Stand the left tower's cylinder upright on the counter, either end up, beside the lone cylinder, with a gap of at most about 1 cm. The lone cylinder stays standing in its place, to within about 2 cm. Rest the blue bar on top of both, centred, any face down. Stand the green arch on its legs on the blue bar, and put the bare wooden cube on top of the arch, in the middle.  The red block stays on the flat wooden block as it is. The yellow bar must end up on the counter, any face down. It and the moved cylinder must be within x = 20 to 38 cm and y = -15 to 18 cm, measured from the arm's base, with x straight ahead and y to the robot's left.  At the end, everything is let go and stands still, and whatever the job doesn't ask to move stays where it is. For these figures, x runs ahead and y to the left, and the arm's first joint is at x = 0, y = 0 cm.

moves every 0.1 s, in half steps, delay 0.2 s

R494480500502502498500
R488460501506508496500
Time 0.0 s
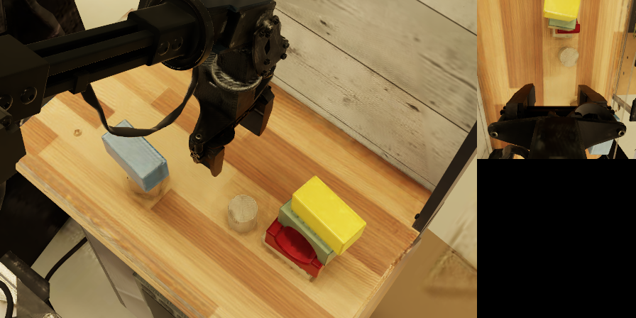C563 R500635322493599490437488423052

R464458498506510496500
R442460497510510493500
R436470497508508494500
R444484497508506494500
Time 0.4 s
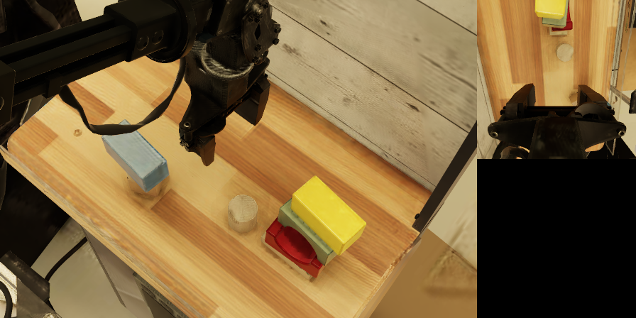C563 R495628322496600494432493427052

R452492499506504496500
R458498496504504498500
R468498500506504496500
R474500499506504496500
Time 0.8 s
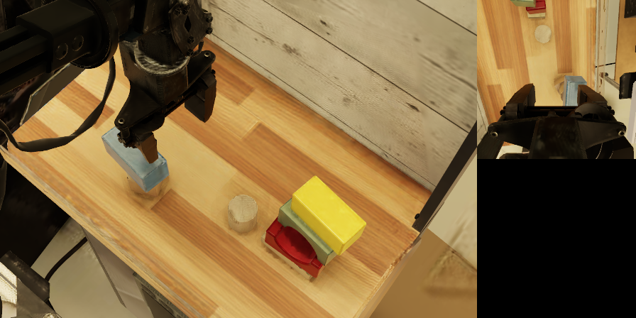C563 R485626321498600495429495430052

R478500499
R482504501
R484506503504502498500
R484508501504504498500
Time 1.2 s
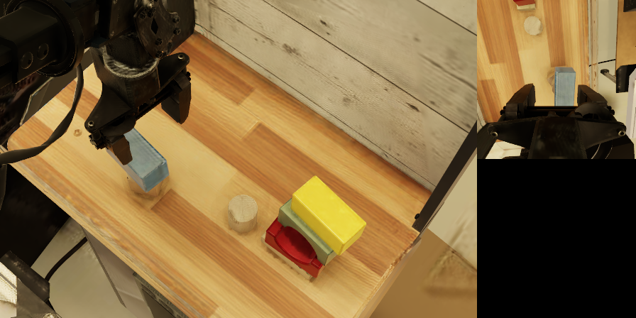C563 R481626321499600497428497431052

R484508501506502498500
R488506501
R494502500
hold
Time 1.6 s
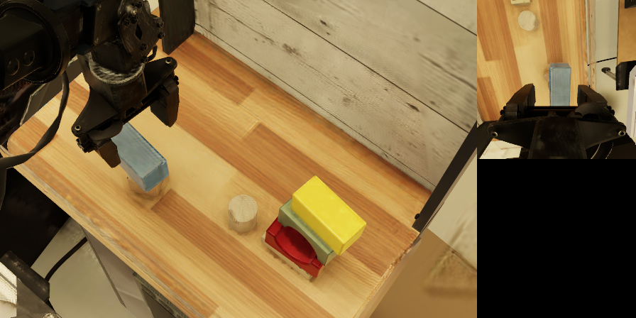C563 R479627321500600498427498432052

hold
hold
hold
hold
hold
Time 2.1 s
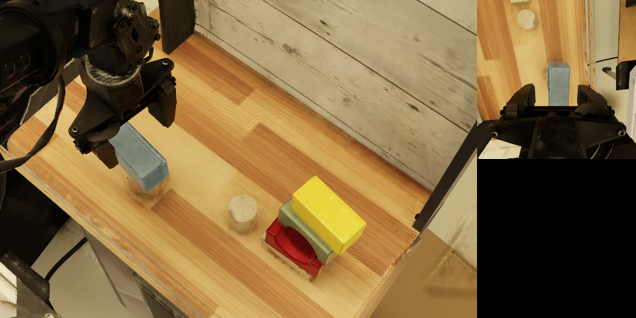C563 R479627321500600499427499432052

hold
hold
R496516498498500500500
R496530496496500502500
R496538494494500504500
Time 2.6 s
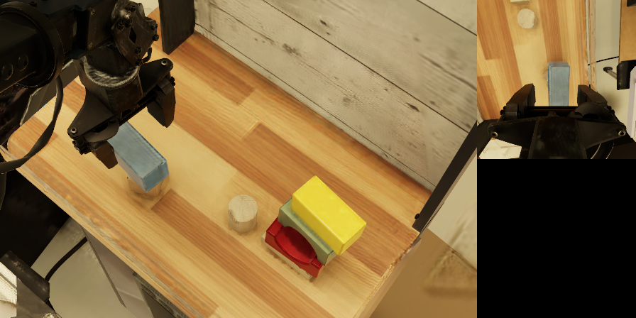C563 R478628321501600500426501432052

R498540494
R498534496
R498526498
R498516498498500502469
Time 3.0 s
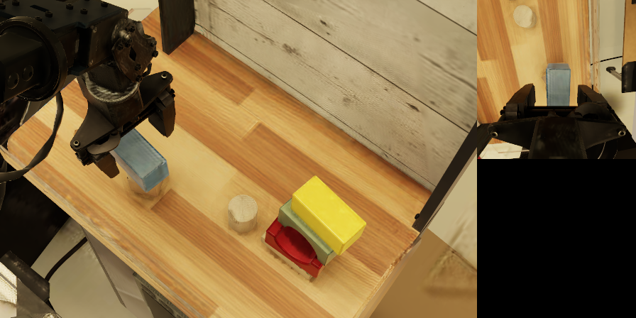C563 R478633320501600500426501432052

R498510496496500502469
R498506498498500502481
R500504498498498502493
R500504498498498502493
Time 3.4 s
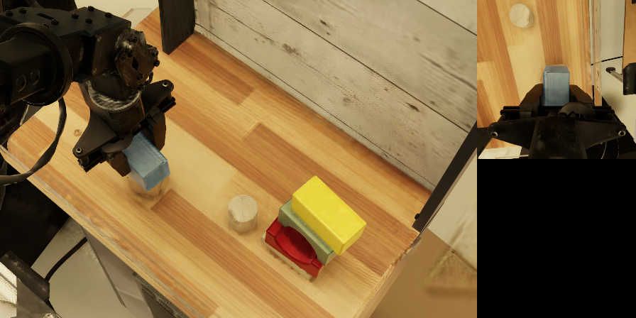C563 R478634320501600500426500432028

R498504498498500502493
R500496502
R502488504500500500490
R502470504
R500458502
R502468504
R504480506
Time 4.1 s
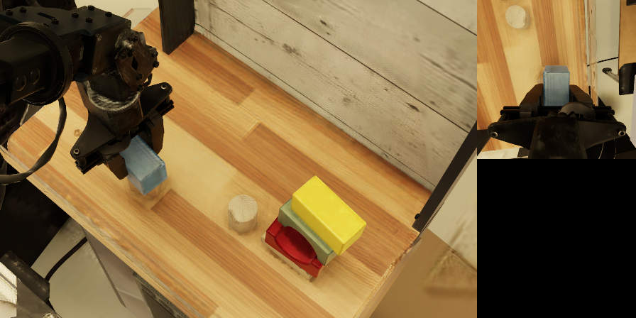C563 R477633319498600496426496432028

R502490502
R502490504
R502490502
R502490502
R502492504
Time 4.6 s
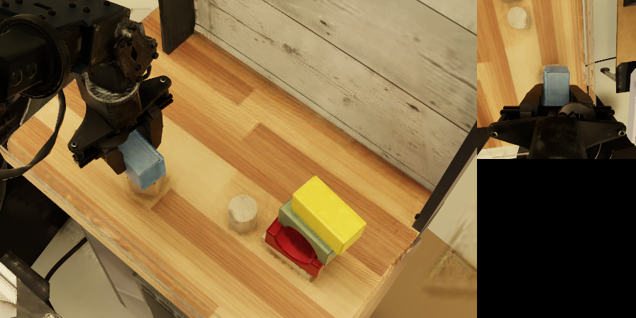C563 R478632320499600497426497432028

R502496502
hold
hold
hold
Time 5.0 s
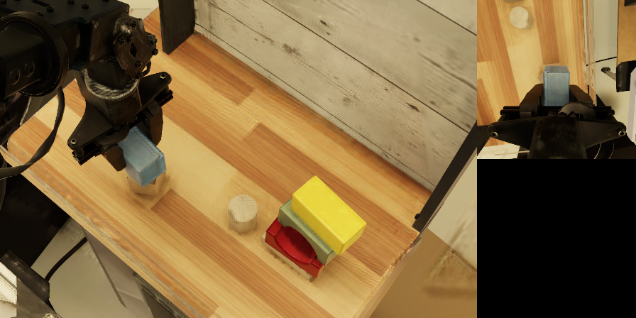C563 R478631320499600498426498432028

hold
R511498511500498500490
R523494523500496500490
R538510538500492502490
R548528543498492502490
R546534538498496502490
R540546532498496502490
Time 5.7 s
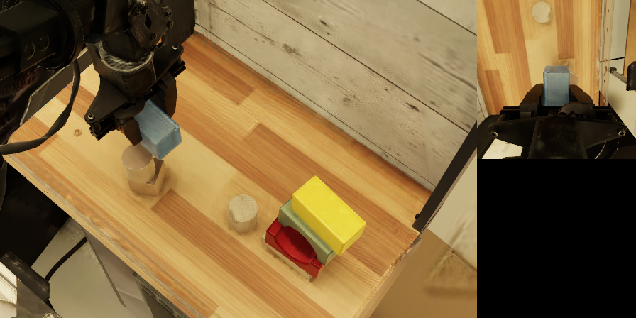C563 R483630327500600499431499428028

R536554532500494502490
R531556526498494502490
R523542519
R513538509500498502490
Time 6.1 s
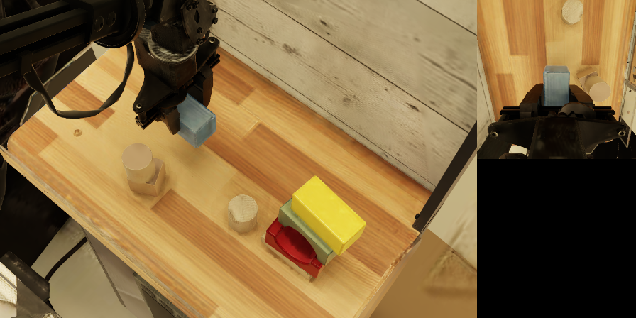C563 R490638333499600499434498425028

R508538504
R506536500
R506532500500498502490
R504528498
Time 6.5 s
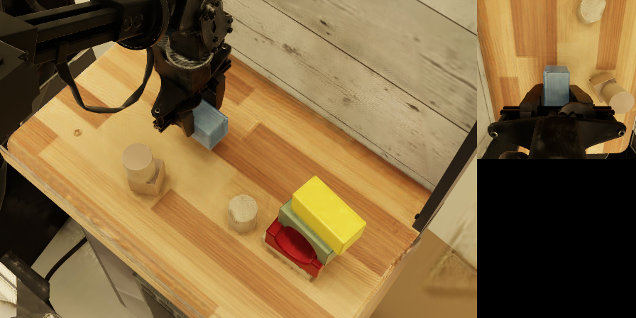C563 R491644335498600499435498424028

R504524496
R502522498
R502522498
R502524496
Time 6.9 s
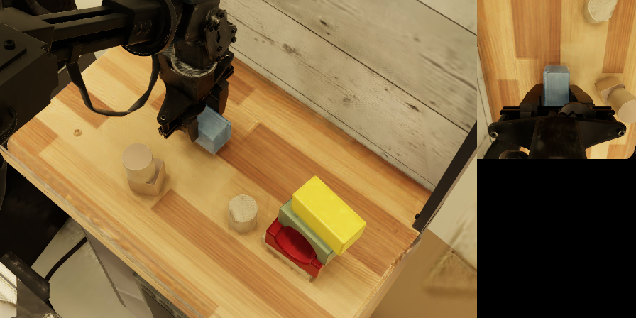C563 R492647336498600500436499423028

R502520496
R502514496
R502510496
R502508496
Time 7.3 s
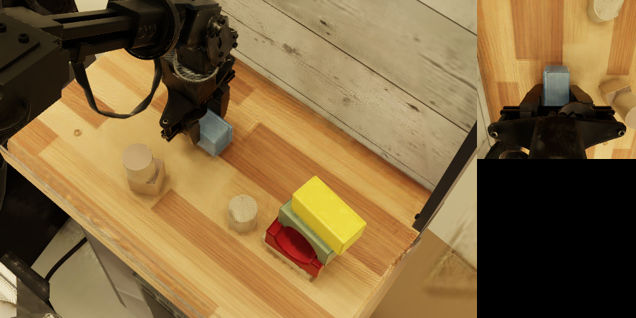C563 R492648336498600500436499423028

R502508498
R502508498
R502506496
R502504498
hold
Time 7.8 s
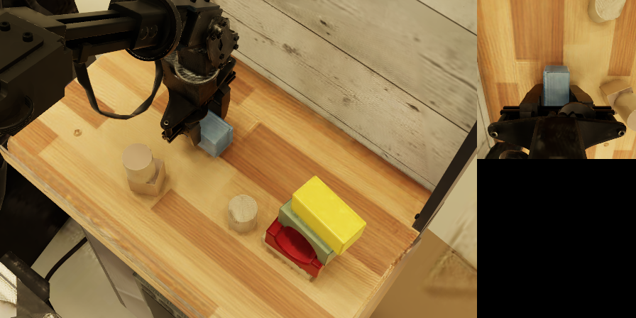C563 R492649336498600500436499423028

hold
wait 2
R500500500500500500514
R498500500500500500513
R500500500500500500509
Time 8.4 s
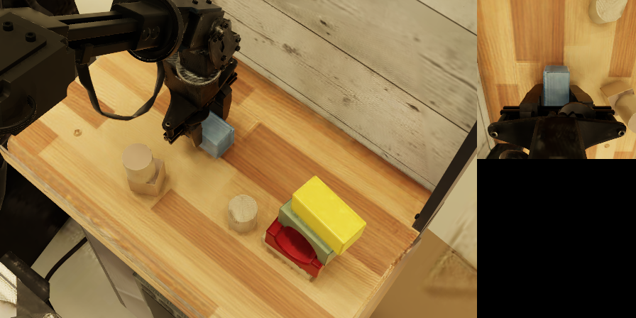C563 R493649336498600500436499423031

hold
hold
hold
R500470502500500498512
R500440506502498496512
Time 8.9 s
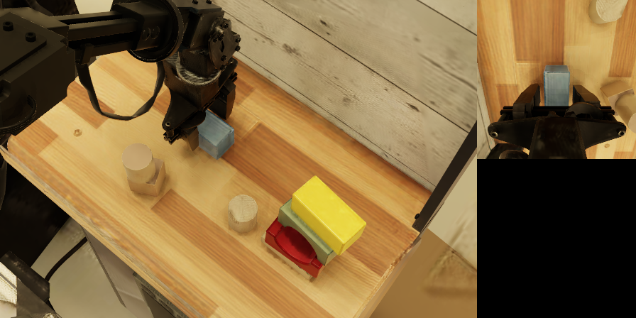C563 R493649336498600500436499423042

R479418485502498498508
R460406466502498498500
R454434460
R454472460
